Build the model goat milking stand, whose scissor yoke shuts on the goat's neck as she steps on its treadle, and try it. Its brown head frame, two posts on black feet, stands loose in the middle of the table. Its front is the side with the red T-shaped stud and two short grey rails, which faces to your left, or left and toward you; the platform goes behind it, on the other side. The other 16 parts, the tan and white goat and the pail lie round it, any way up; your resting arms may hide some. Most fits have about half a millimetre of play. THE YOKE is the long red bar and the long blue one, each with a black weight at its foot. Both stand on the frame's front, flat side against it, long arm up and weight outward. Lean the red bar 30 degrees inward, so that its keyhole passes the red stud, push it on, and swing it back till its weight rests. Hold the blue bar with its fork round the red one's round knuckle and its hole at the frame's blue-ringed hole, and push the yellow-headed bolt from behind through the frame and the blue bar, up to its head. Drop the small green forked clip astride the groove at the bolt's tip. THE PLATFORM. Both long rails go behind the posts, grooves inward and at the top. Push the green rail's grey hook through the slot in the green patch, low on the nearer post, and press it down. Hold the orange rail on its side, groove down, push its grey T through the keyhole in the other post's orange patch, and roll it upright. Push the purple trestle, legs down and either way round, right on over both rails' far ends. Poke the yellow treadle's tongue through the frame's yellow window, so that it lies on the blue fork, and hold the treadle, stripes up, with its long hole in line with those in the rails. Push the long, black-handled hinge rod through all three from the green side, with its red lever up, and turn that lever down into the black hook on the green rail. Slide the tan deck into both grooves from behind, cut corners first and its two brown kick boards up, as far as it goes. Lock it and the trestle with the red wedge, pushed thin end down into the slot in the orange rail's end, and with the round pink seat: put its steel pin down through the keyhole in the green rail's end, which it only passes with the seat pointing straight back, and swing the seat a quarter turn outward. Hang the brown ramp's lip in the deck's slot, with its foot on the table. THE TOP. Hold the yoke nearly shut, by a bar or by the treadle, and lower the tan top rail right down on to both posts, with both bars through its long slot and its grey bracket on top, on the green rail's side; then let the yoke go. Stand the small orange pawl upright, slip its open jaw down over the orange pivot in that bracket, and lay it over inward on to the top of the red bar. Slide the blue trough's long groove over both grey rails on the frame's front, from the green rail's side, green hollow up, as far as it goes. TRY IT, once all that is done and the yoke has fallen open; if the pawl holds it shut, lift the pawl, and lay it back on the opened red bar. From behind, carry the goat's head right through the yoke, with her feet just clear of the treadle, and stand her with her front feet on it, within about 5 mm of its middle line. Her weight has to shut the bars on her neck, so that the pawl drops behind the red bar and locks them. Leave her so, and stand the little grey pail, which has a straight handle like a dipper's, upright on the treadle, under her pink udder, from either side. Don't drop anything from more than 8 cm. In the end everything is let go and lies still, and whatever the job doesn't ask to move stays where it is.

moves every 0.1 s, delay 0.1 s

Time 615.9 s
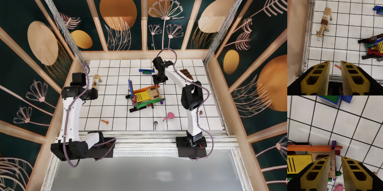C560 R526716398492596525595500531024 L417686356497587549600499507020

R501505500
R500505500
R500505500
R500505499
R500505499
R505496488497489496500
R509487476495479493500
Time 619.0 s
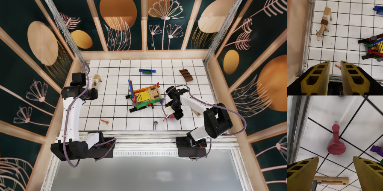C560 R549731342496600498447500585077 L417686356497587549600499507020

R498500498
hold
hold
hold
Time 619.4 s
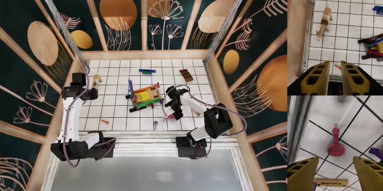C560 R547731341494600497446499584077 L417686356497587549600499507020

hold
R499506504502499501500
R497512508503499502500
R498517507503499501500
R499519507
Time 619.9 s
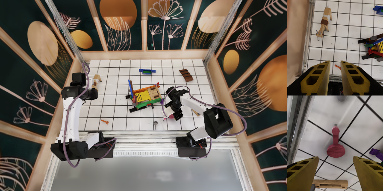C560 R547733342493600498445498584077 L417686356497587549600499507020

R500518504500500500500
R501516502
R501515501498500499500
R501514501
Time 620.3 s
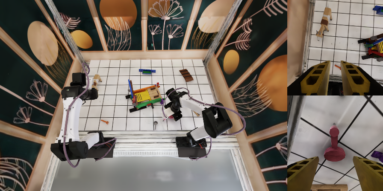C560 R547736342492600500445496583077 L417686356497587549600499507020

R501513499497500498500
R502512498497501498500
R503509498497501498500
R503508498497501498500
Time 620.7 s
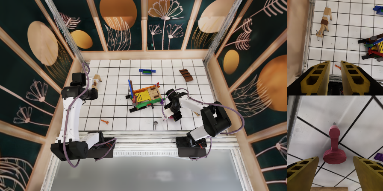C560 R547738342492600500444496583077 L417686356497587549600499507020

R502507499497501498500
R502507499497501498500
R502507499497501498500
R502506499497501498500
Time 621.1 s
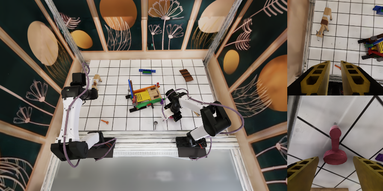C560 R547739342493600499444497583077 L417686356497587549600499507020

R502504500
R501502501
hold
hold
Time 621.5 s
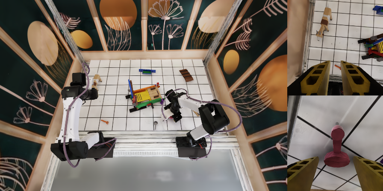C560 R547741341494600496444500583077 L417686356497587549600499507020

R500499502
R499499502
R499499502
R499499502
R500498502
R499498502
R499498502
R500498502
R501499501
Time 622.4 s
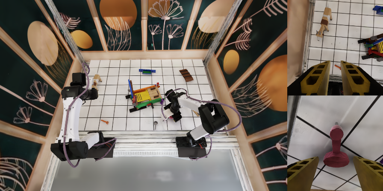C560 R547741341494600496444500583077 L417686356497587549600499507020

hold
hold
R501500499500500500460
R501500499500500500460
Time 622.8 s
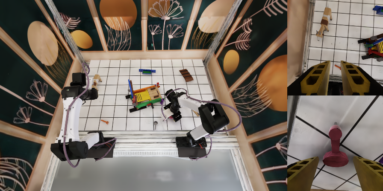C560 R547740342494600497444499583068 L417686356497587549600499507020

R501500499500500500460
R501500499500500500460
R501500499500500500460
R501500499500500500460
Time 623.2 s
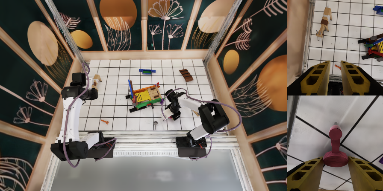C560 R547740342494600497444499583051 L417686356497587549600499507020

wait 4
R502494496499500499490
R504488493498500499490
R504483494
R503479495
R500479500499500500490
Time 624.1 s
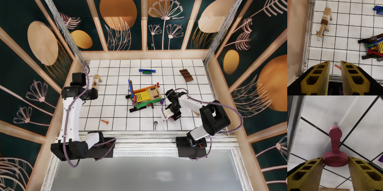C560 R548738341494600496444500583051 L417686356497587549600499507020

R499479502501500500490
R500485500
R501489498
R502493497
